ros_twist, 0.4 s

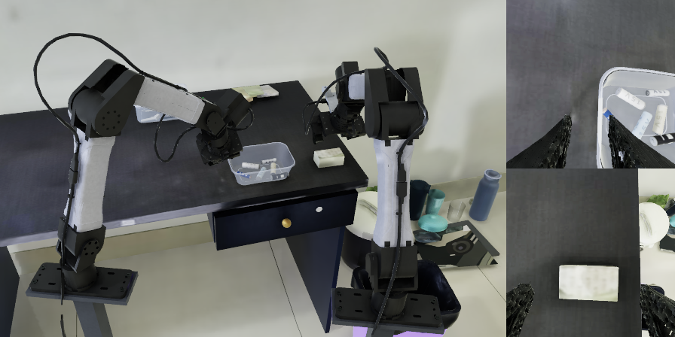R 500 -205 86, 46 19 -87, 34 -94 -2, 94. L 394 75 75, 58 2 -81, 35 -91 23, 36. Camera -644 -117 819, 80 9 -60, 11 -99 0

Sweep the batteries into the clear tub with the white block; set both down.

right_twist: {linear: {x: 0.002, y: 0.000, z: 0.005}, angular: {x: 0.00, y: -0.01, z: 0.00}}
right_gripper: {position: 0.094}
left_twist: {linear: {x: 0.000, y: 0.001, z: 0.011}, angular: {x: 0.00, y: 0.01, z: 0.00}}
left_gripper: {position: 0.036}
